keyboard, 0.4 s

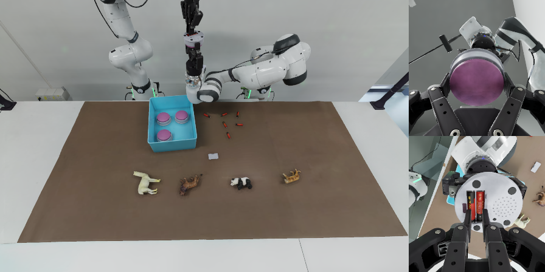R -50 386 798, -9 99 -6, 50 -1 -87, 17. L -36 413 789, 1 -100 -1, -41 -1 91, 80. Camera 891, 2 81 58, 100 -2 0

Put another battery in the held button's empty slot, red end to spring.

R> d12 r18 s56 k1 e6 l1 z42 L> a2 w23 x40
